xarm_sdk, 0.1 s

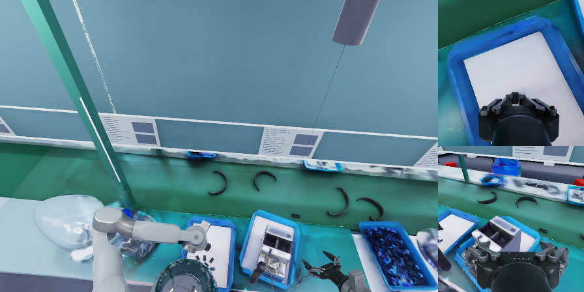R 297 -458 275, 75 32 -58, 39 -92 0, 102. L 381 11 40, 26 -11 -96, -42 -91 0, 13. Camera -80 -56 1272, 70 3 -71, 7 -100 3
right.set_servo_cartesian([297.2, -457.6, 275.4, -179.8, -54.5, 23.0])
right.set_gripper_position(850)
left.set_servo_cartesian([381.4, 11.4, 39.7, -179.9, -16.2, -24.6])
left.set_gripper_position(111)

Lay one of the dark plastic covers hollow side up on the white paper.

left.set_servo_cartesian([441.8, 3.6, 33.6, -179.1, -26.4, -6.5])
left.set_gripper_position(64)
